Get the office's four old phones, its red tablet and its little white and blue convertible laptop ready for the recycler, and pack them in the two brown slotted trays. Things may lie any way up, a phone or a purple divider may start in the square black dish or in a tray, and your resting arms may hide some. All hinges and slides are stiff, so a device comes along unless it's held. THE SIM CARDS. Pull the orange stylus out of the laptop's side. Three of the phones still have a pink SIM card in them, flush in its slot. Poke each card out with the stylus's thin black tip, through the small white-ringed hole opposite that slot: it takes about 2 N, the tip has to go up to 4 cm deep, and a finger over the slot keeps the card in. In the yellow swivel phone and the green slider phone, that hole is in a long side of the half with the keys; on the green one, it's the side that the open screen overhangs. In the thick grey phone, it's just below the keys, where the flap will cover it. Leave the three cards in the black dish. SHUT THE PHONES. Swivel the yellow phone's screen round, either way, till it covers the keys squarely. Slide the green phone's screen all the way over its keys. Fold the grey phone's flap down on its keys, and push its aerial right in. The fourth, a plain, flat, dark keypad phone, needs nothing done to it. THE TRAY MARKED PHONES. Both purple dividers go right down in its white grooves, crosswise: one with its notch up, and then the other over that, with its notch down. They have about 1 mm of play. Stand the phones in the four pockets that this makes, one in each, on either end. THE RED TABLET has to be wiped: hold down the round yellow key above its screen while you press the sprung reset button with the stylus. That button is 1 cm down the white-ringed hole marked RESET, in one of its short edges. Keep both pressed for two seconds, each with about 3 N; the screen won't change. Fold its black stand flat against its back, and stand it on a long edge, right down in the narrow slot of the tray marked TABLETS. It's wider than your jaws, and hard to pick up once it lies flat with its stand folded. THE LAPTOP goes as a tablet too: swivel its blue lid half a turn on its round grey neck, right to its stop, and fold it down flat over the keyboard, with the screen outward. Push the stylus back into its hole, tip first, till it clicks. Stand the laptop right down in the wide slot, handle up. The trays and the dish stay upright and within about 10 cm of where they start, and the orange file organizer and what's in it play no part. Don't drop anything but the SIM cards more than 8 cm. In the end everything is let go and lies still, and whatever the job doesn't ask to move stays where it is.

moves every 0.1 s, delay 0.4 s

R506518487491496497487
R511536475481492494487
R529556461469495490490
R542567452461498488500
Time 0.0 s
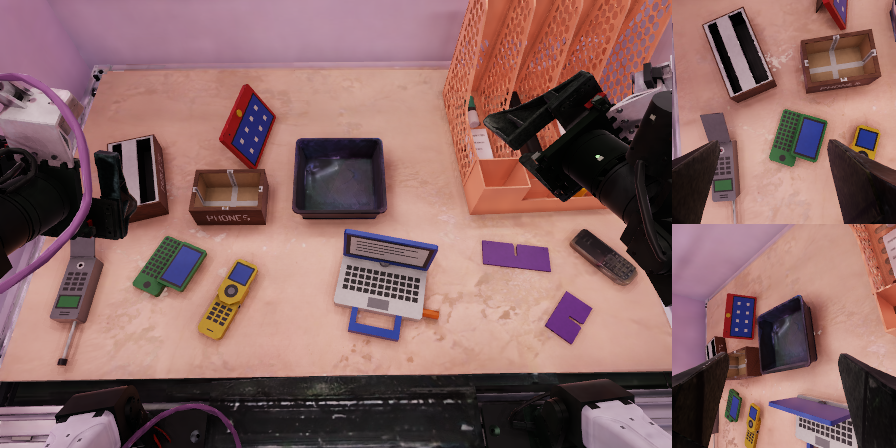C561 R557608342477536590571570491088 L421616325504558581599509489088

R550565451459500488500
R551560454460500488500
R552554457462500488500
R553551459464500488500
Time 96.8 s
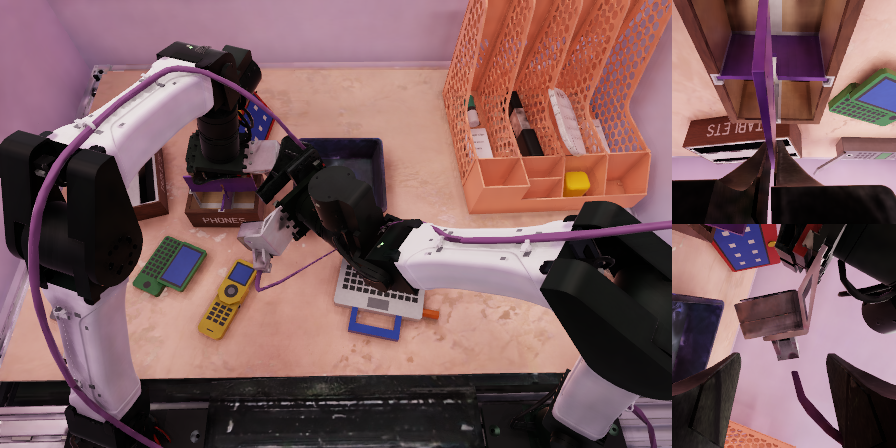C561 R481634352438530573467406511068 L441654355482598503501503400004

L500520500498500500497
L500522499
L501524499
L502525500
L502520500
L501518500499500500497
L501519499
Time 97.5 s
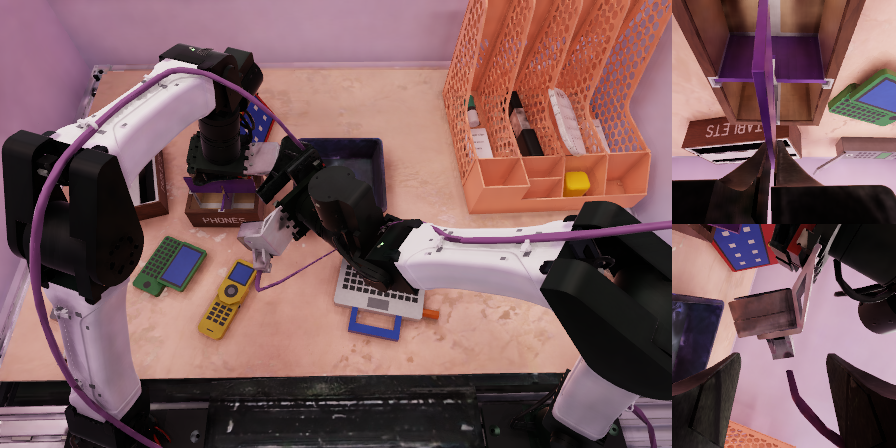C561 R481634352438530573467406511068 L441656355481598502500502400004

L501519499
L501520499
L500520499
L500518499498500500497
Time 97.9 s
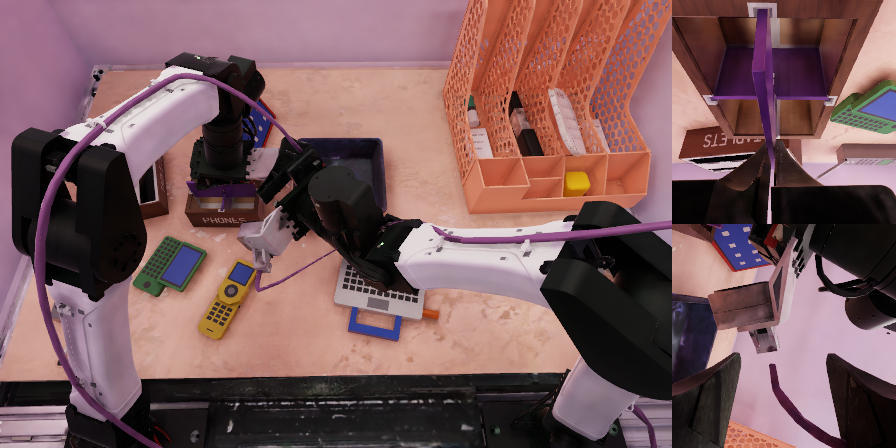C561 R481634352438530573467406511068 L441658355481598501500502400004

L501519499
L501520499
L501518499
L501515499
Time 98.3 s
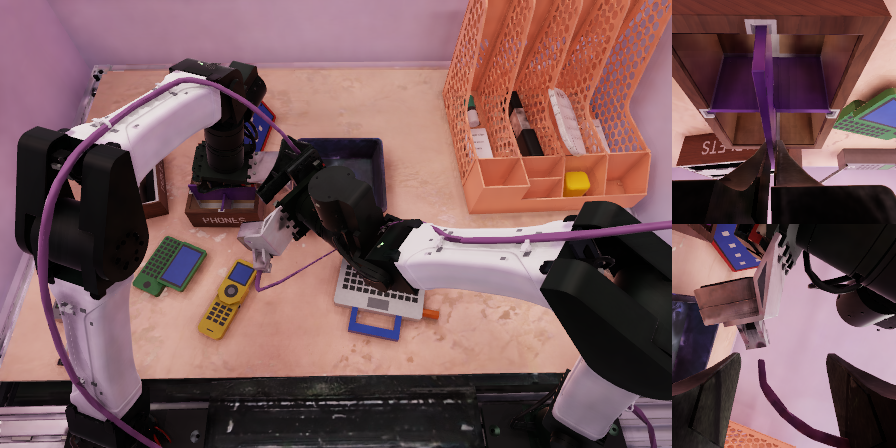C561 R481634352438530573467406511068 L441661355481598501500501400004

L501513498
L500512498
L500511498
L500511498
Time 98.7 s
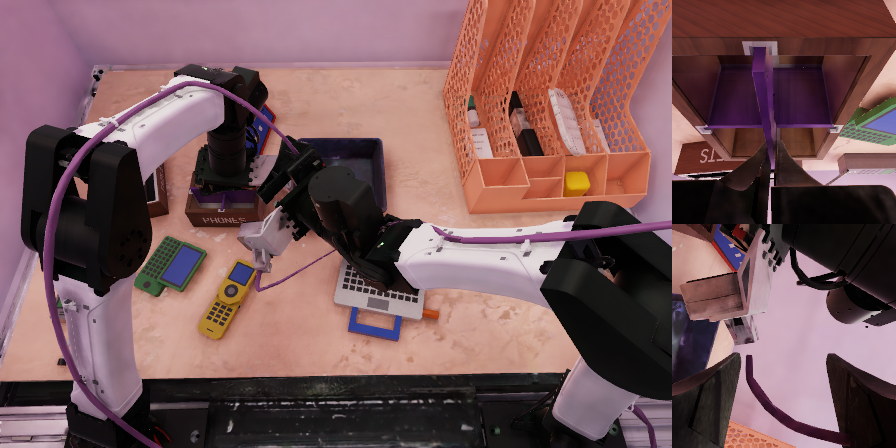C561 R481634352438530573467406511068 L441664355480598500500500400004

L501509499
L501506500
L500503500
hold
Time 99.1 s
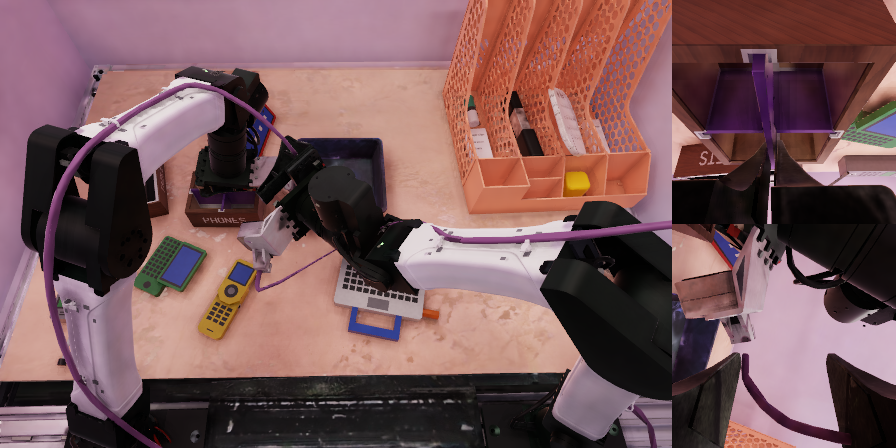C561 R481634352438530573467406511068 L441665355480598500500500400004

hold
hold
hold
hold
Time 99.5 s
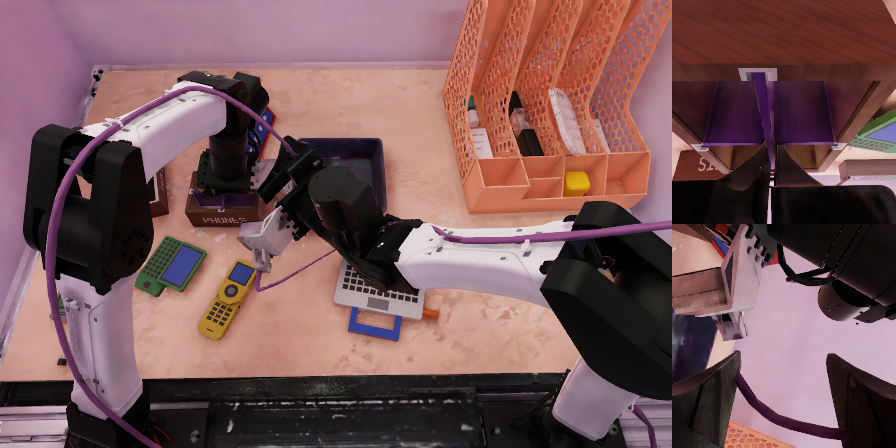C561 R481634352438530573467406511068 L441667355480598500500500400004

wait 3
L501501498499500500514
L500501499499500500514
L500501499499500500512
hold
L501496500
L501495500
L501495501
L492494503501503500500
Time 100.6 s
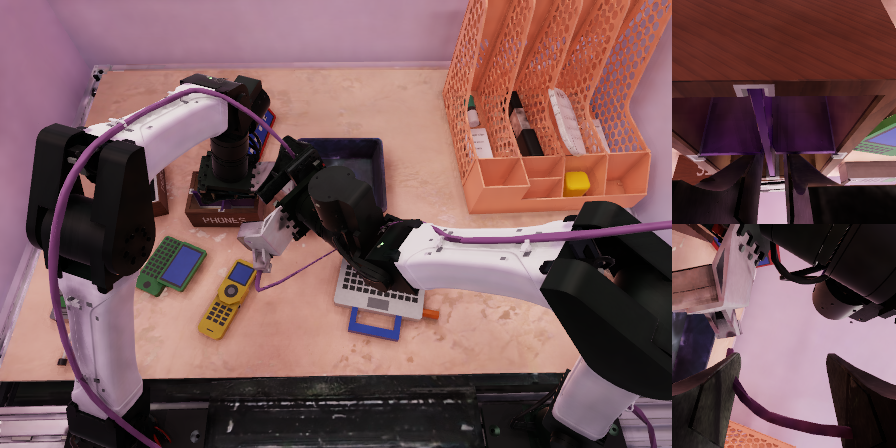C561 R481634352438530573467406511068 L441668355480598499500499400016

L483492506501506500500
L469489500499503500500
L454486495499497500500
L459477491501488499540
L470469489504483499540
L482465486505480500540
L489465483505478500523
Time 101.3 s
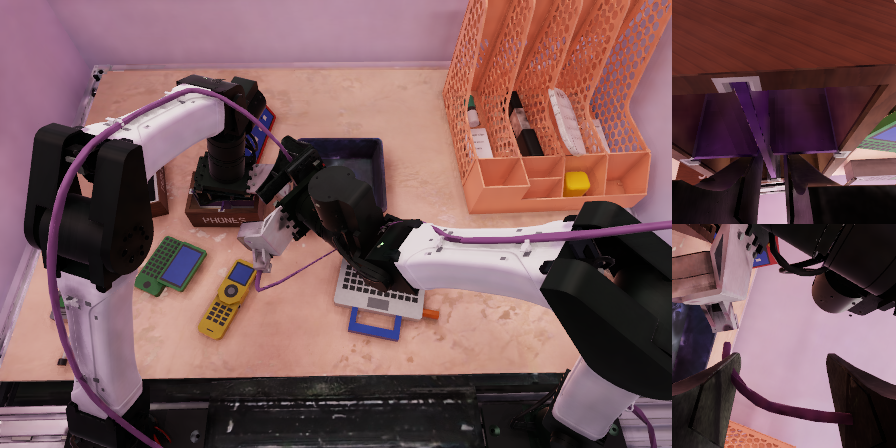C561 R481634352438530573467406511068 L438669355481598497497497400016

L492464478504473499519
L494462475505468497514
L497457475508461495514
L500453477512456493514
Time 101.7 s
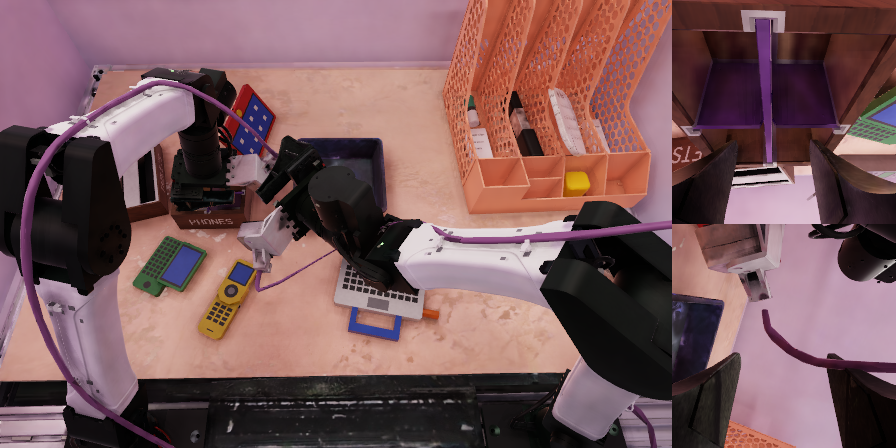C561 R481634352438530573467406511068 L432665353484599497509498400061

L503460479515450492513
L506470480516446490512
L504490474513446492512
L502506471510447493511
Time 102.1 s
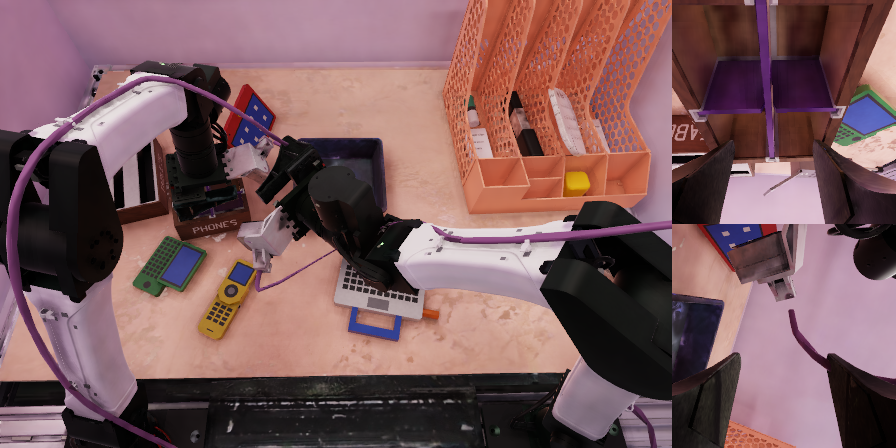C561 R481634352438530573467406511068 L433661347489599494535498406064

L499515470505457496511
L498518471501467498511
L498515479498478498511
L499515481495486498511
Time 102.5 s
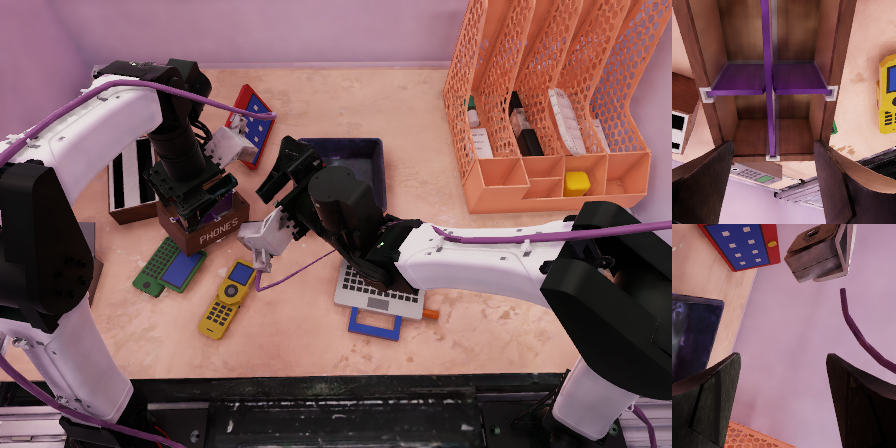C561 R481634352438530573467406511068 L435656338497600499573501432066

L499515482492491498511
L499515482492493499511
L500515482492495498511
L500515482492495498511
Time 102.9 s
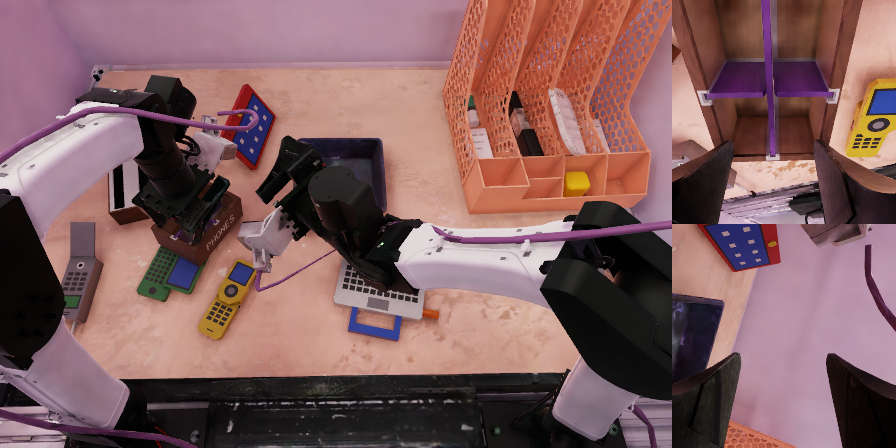C561 R481634352438530573467406511068 L434657334499600507589504454066

L499515482491496498511
L499515482491496498511
L500515482491496498511
L500510486493497499511
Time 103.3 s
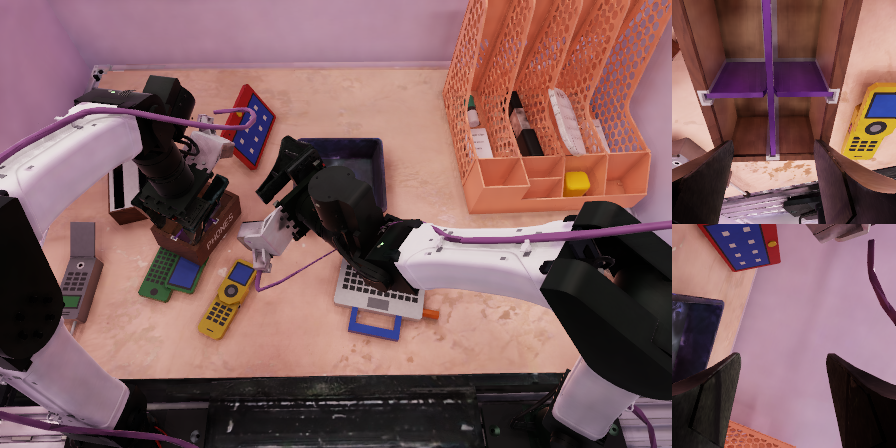C561 R481634352438530573467406511068 L434657334499600508590504457066

L500505489494498499511
L500500492495499500511
L500495495497499500511
L499491499498500500511
L499486502500501500511
L499486502500501500511
L499488502501500501511
L498489503501500501511
L498490503501500501511
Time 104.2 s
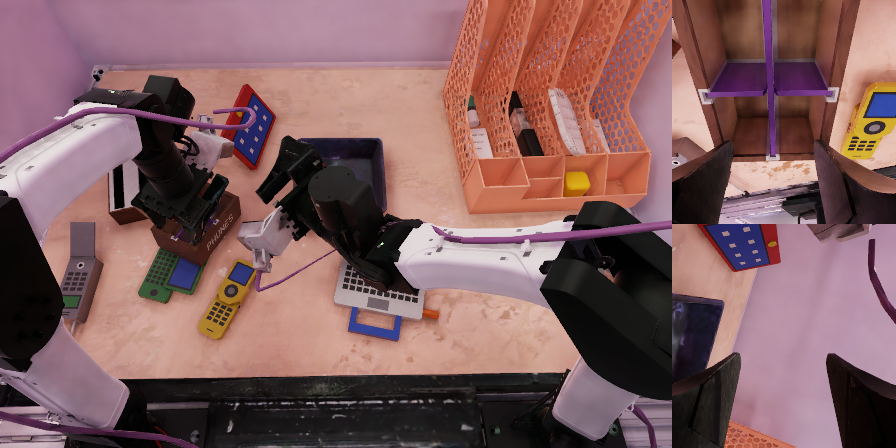C561 R481634352438530573467406511068 L434657334499600508590504458066

L498490503501500501511
L498490503501500501511
L498492504502500501511
L498494503502500501511
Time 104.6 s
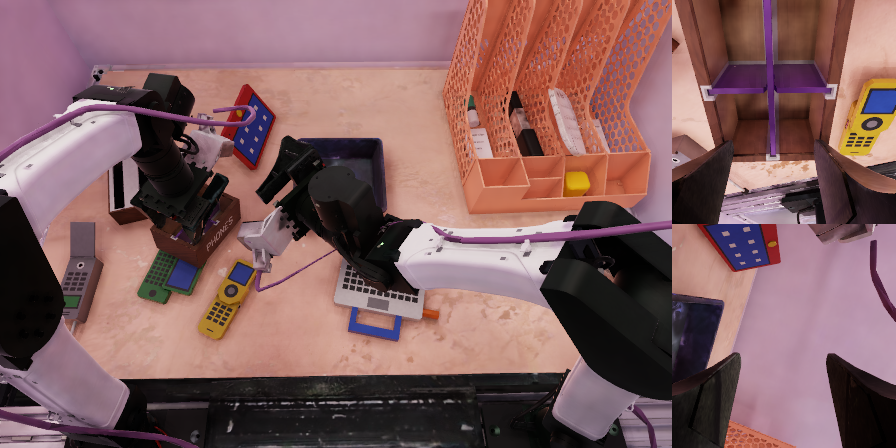C561 R481634352438530573467406511068 L434656333499600506590503458066

L498498502
hold
hold
hold
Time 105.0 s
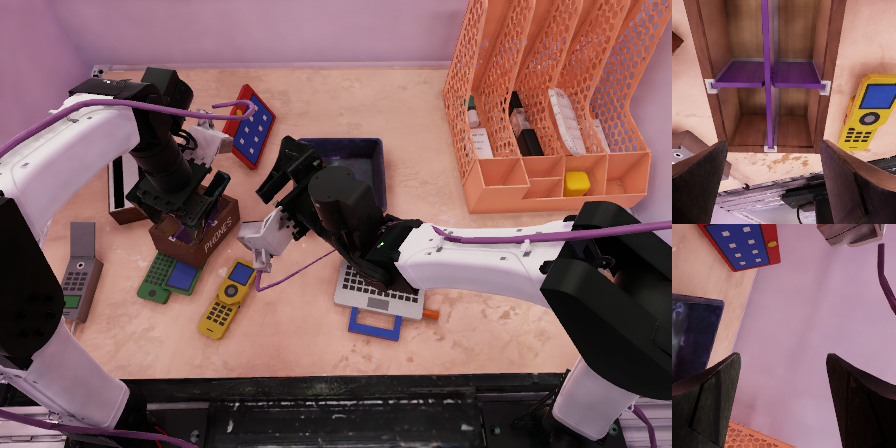C561 R481634352438530573467406511068 L434654334499600506590503458077

hold
L501507497499499499500
L501513494498498498500
L502516492497497497500
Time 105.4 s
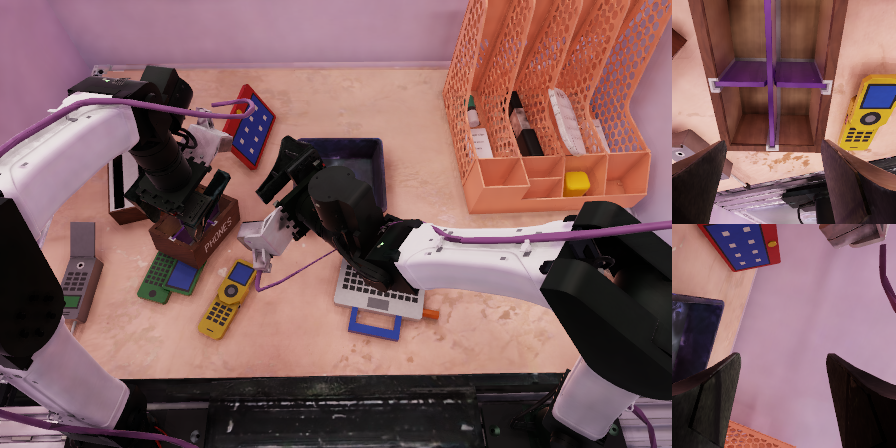C561 R481634352438530573467406511068 L434654334499600506590504458077

L501517492496497498500
L501514494497497498500
L500514493497497499500
L499516492496496499500
L499518489495496499500
L499520487494496499500
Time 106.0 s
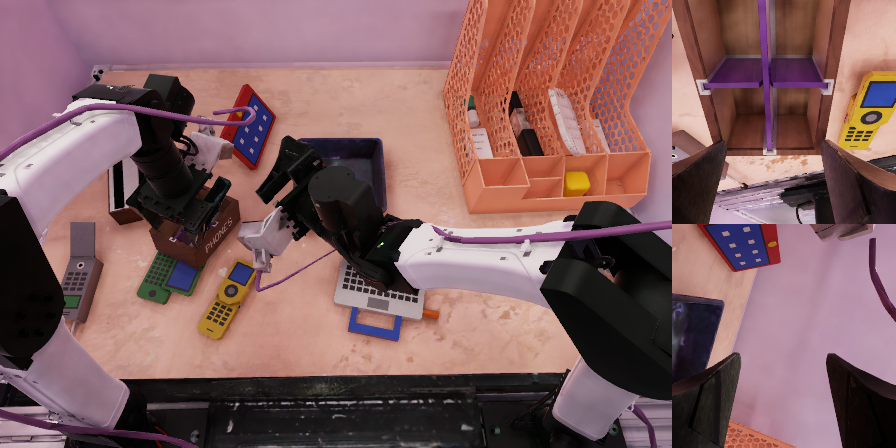C561 R481634352438530573467406511068 L434656332499600504590503457077

L499520488494496499500
L499520488493496499500
L499520488493497499500
L499520488493497499500
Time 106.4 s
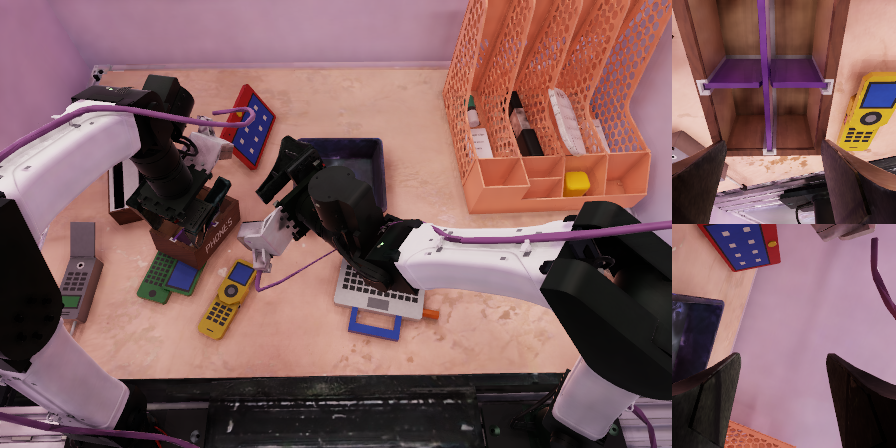C561 R481634352438530573467406511068 L434656332499600505591503458077

L499520488493497499500
L499520489492497499500
L499520489492497499500
L499520489492497499500
L500514491494497499500
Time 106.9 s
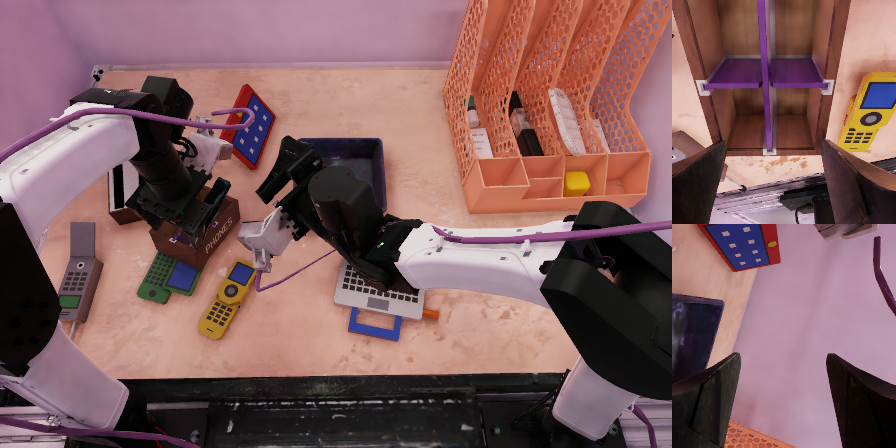C561 R481634352438530573467406511068 L434656331499600506591503458077

L500508493495498500500
L501502495496499500500
L501497497497499500500
L501491499499500500500
L501486501500500500500
L501489501
L501492501
L501495500
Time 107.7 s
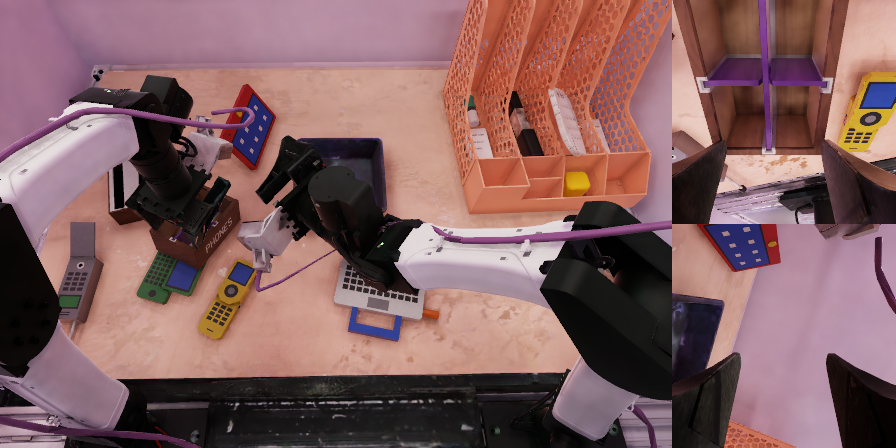C561 R481634352438530573467406511068 L434656332499600506591503458077

L501496500
L502496501
L502497501
L501498501
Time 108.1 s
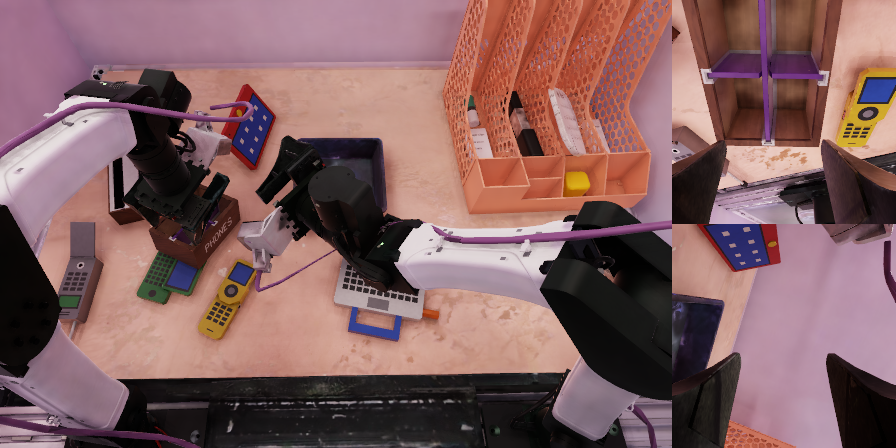C561 R481634352438530573467406511068 L434654332499600506591503458077

hold
hold
L501507500500499499500
L501513501
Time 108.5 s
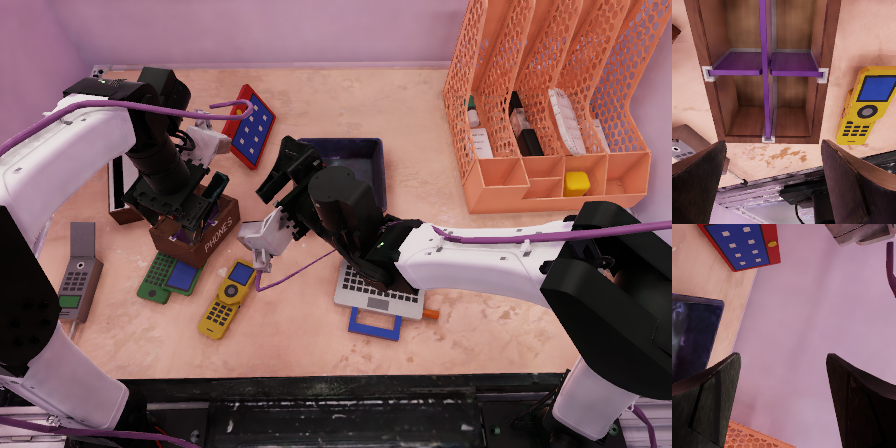C561 R481634352438530573467406511068 L434653332499600506591503458077

L501518500499498499500
L501519499498497499500
L500520496497497499500
L500521494496497499500
L499522492495498499500
L499522491494498499500
L499522491494498499500
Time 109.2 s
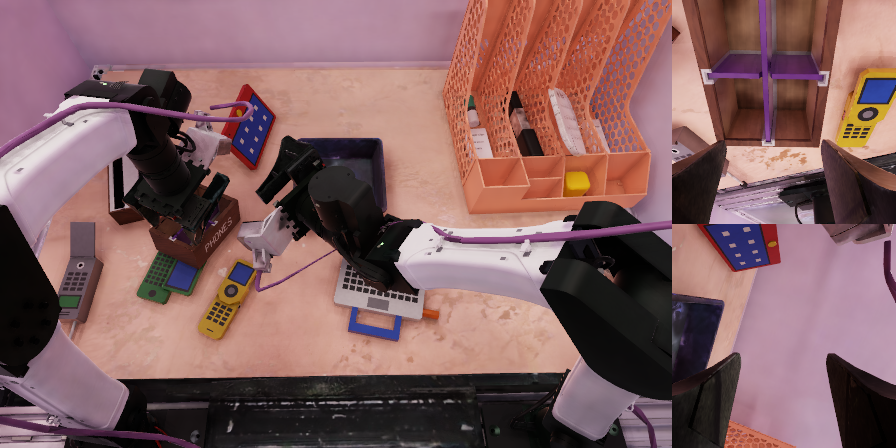C561 R481634352438530573467406511068 L434654332499600506591503458077

L499523491493497499500
L499522492494498499500
L499520493494498499500
L499520493494498499500
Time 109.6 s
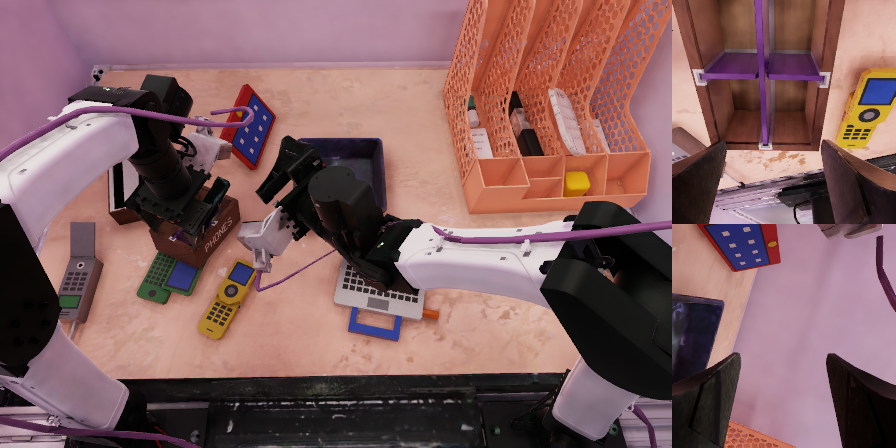C561 R481634352438530573467406511068 L434656331499600505591503459077

L499520493494498499500
L499520493494498499500
L499520493494498499500
L500519493494498498500
L504516493495498497500
L508513494496499496500
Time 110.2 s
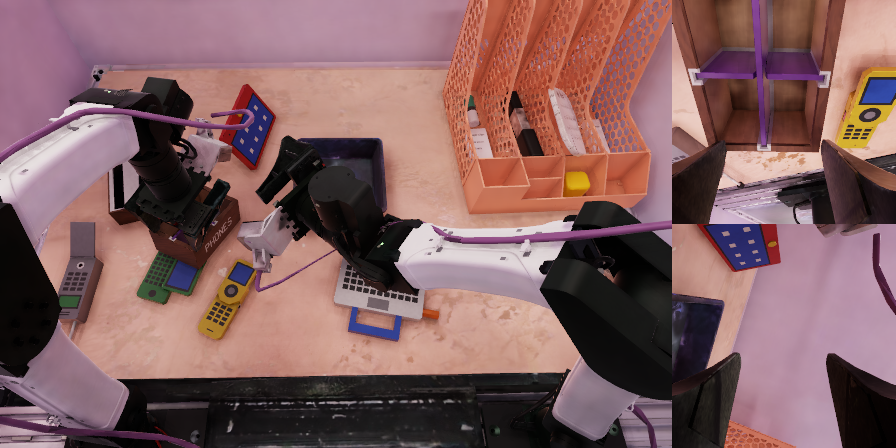C561 R481634352438530573467406511068 L434656330499600504591502459077

L509512494496499495500
L509512494496499495500
L505506496497499497500
L502499497498500498500
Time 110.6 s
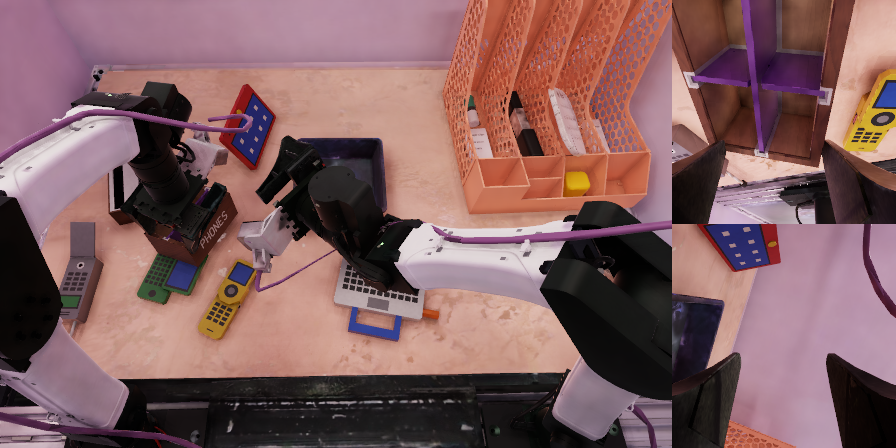C561 R481634352438530573467406511068 L432658330496600503592505460078

L499492499499500499500
L495486501500500500500
L496486502
L495487502
L495490502
L494491502
L494491503
L494491503
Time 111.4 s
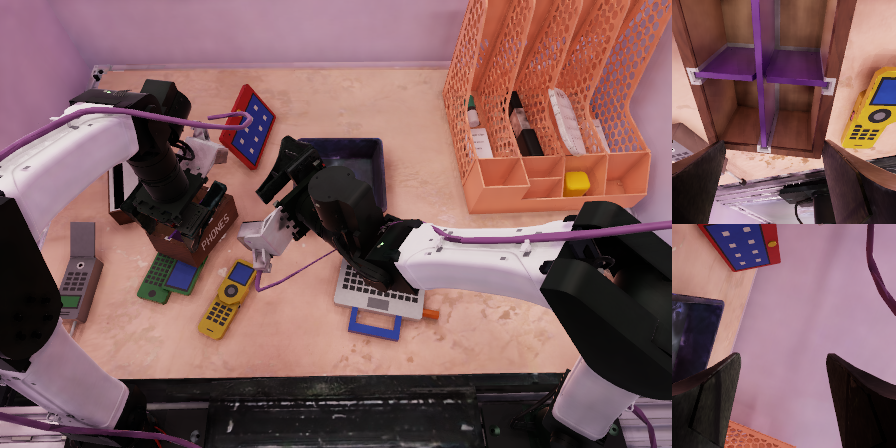C561 R481634352438530573467406511068 L432657330497600502592504460078

L495492503
L496494503
L498496503
L498497503
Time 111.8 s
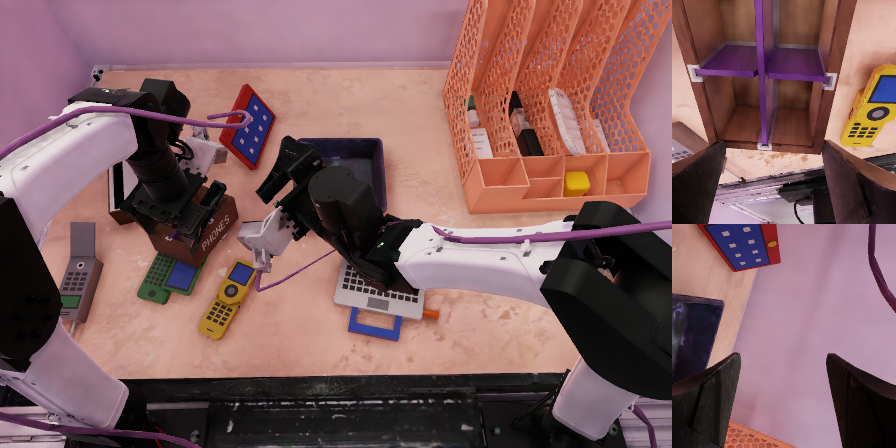C561 R481634352438530573467406511068 L432656330497600502592503460078

L499497503
L499497503
L499498502
hold
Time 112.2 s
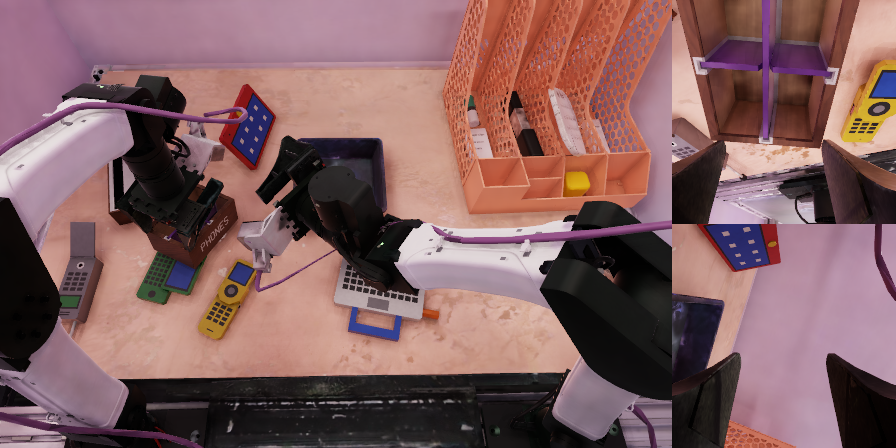C561 R481634352438530573467406511068 L431655330497600501592503460078

L502500500
L503500499
L503501499
L502501499
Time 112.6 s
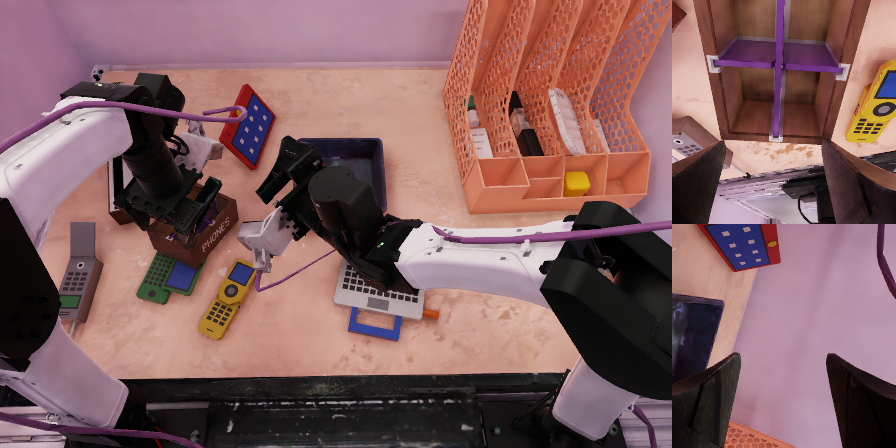C561 R481634352438530573467406511068 L430655330495600502592505460078

L502501499
L502501499
L502501499
L501501499
L501501499
L501501499
L501501499
R523502499492511505500 L507494496494499501460
R547503498485522511500 L512486493489497502460
R571504489475533519500 L522488500485498503461
R586498480470540527500 L530497504481500503488
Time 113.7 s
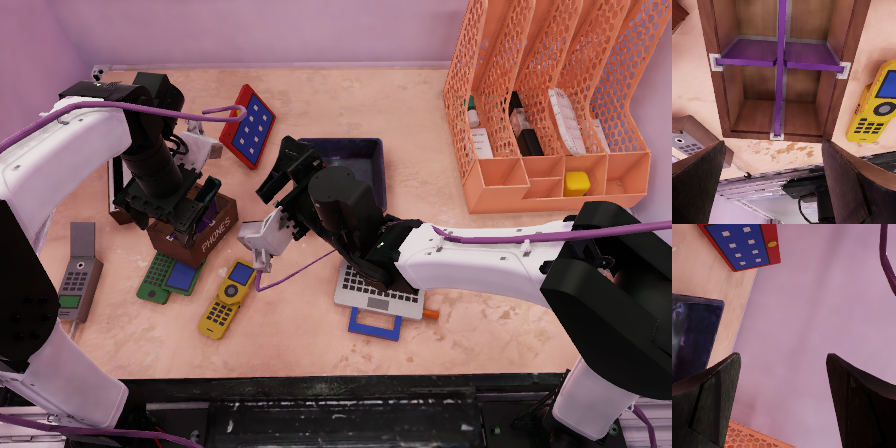C561 R481634352438530573467406511068 L430654330495600503592505460078

R589490474468542533500 L534510507478501504492
R590492472467542536500 L534514509478501504500
R588500470465541536500 L533514517484501503500
R585508467464540535500 L533514522489501502500
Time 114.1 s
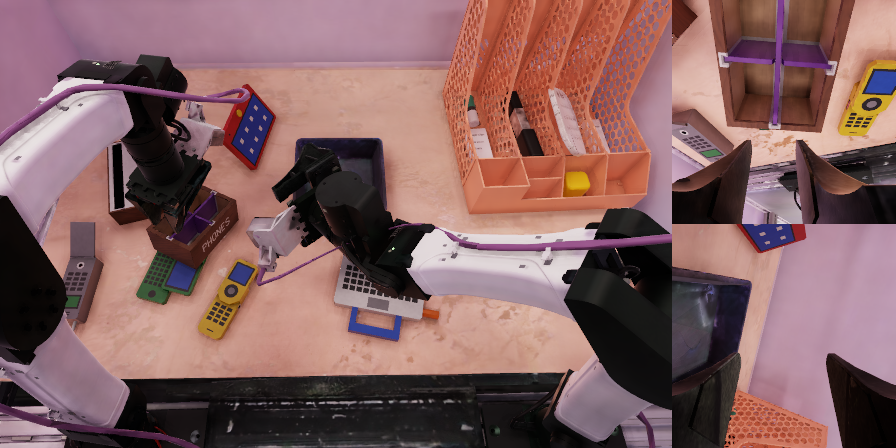C561 R491636350448537577478407529068 L433649334495600501592505461032

R581512465463539533500 L522510511491501502500
R578514463462538533500 L512508499492500502500
R574511463462536533500 L502506489491499503500
R570505464463535535500 L501504488492499503500
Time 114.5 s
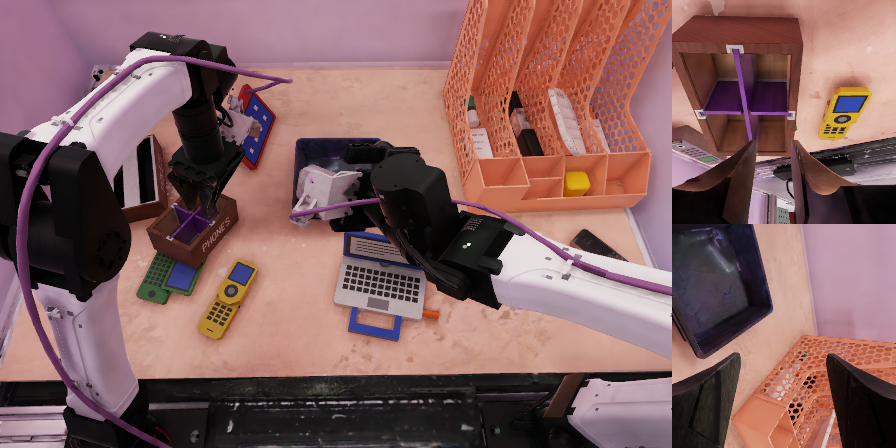C561 R515627344463543583526420553068 L444653343493599489591501458028

R566499464466534535500 L501505491494499502500
R563500464467533535500 L501505493494499502500
R565501468470532533500 L501506494495500502500
R568500474473532530500 L500505496496500501500
